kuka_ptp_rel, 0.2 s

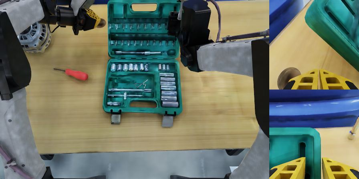R joints 13 115 60 33 12 6, 535 -142 118, 93 0 -36, -1 -100 -2, 19. L joints 6 141 110 -31 57 56, 556 144 82, 34 -81 -48, -92 -40 2, 0. Camera 67 2 578, 40 1 -92, 0 -100 -1

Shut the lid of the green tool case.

R: PTP_REL {A1 0.13, A2 -0.34, A3 -1.70, A4 3.07, A5 0.24, A6 -0.55}
R: GRIP(0.0)
L: PTP_REL {A1 -0.13, A2 0.15, A3 0.23, A4 -0.21, A5 -0.22, A6 0.06}
L: GRIP(0.5)
